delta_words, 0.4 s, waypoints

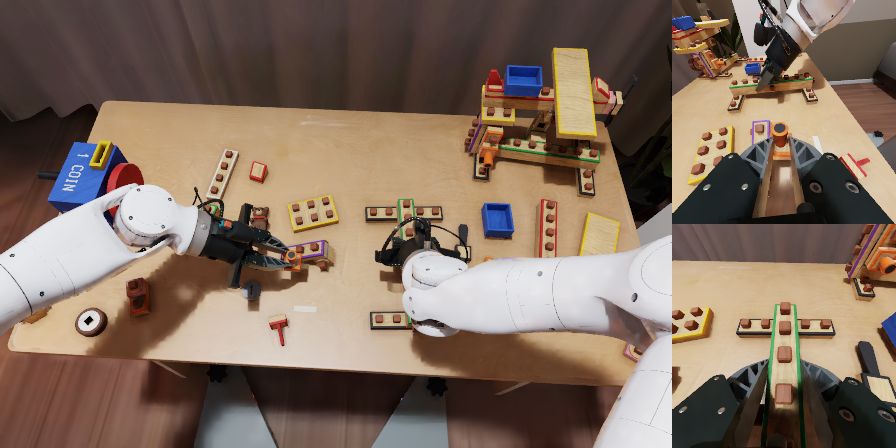R 142 794 388, -1 72 70, 100 1 1, 31. L -89 746 327, 83 56 -2, -8 8 -99, 14. Camera 829, 0 88 47, 100 0 0

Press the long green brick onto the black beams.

R right 0 tipaway 0 close 31 L down 20 near 14 tipnear 2 tipright 1 close 13
